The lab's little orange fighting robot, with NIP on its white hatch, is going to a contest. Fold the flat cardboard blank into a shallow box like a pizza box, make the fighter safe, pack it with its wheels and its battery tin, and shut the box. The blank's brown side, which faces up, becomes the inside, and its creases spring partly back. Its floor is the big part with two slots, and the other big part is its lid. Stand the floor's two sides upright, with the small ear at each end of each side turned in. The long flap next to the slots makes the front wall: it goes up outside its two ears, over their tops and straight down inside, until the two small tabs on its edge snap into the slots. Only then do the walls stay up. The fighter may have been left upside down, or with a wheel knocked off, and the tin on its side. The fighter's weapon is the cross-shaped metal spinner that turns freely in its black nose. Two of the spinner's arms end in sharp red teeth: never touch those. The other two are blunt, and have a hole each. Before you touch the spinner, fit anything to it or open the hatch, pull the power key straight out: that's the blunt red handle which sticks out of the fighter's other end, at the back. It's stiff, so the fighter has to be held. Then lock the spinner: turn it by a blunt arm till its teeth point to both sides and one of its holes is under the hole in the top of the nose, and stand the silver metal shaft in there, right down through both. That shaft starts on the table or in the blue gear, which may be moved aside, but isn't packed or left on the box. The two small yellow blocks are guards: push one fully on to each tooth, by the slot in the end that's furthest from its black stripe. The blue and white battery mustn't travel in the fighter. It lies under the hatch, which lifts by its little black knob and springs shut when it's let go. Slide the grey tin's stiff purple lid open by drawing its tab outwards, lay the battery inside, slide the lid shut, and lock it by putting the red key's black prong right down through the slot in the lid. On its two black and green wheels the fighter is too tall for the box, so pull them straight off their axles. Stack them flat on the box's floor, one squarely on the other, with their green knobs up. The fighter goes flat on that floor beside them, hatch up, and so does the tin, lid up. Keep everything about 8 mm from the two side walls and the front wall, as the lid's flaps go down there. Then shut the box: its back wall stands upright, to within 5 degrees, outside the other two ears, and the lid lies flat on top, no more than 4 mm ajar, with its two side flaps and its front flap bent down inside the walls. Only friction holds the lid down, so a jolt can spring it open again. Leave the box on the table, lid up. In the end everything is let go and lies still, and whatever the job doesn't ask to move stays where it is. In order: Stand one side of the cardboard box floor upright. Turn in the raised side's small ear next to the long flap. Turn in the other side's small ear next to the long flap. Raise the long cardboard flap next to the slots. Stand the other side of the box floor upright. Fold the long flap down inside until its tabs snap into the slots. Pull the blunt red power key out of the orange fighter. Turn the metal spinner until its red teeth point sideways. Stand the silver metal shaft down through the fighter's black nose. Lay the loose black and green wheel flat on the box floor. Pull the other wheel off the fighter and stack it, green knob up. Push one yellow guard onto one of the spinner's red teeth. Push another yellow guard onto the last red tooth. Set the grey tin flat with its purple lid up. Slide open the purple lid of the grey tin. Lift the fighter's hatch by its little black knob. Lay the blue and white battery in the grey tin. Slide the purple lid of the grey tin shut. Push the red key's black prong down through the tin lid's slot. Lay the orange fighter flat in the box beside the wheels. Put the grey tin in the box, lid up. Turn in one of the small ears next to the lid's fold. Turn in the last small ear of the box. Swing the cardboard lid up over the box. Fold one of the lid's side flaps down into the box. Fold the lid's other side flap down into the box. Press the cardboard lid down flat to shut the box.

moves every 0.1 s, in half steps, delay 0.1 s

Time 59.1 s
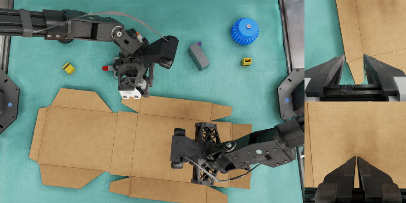C577 R528696255466594504510500600000 L501680294537585463478469408030

R498512499
R498514499
R500514500
R500512500
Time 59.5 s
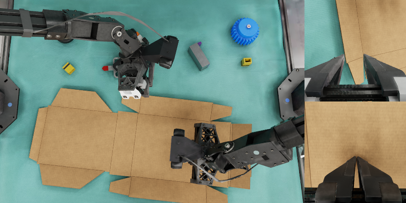C577 R528698255466594503510500600000 L501680294537585463478469408030

R500500500
R500500500
hold
hold
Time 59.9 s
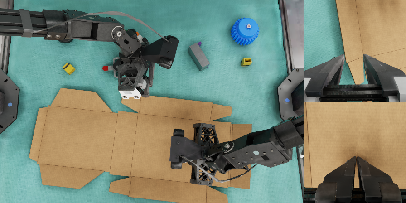C577 R528698255465594503510500600000 L501680294537585463478469408030

L511528498
R498504499 L520556500
R500506500 L526582499
R500506500 L522566497
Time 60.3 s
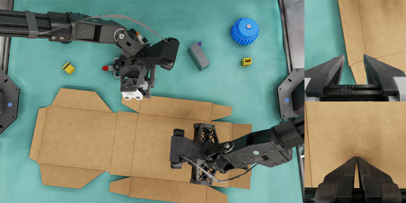C577 R528698255465594503510500600000 L503684295537585463479469407030

R502504501 L522562491
R502504501 L523566485498502499500
R500506500 L517546473
R500506500 L508520462
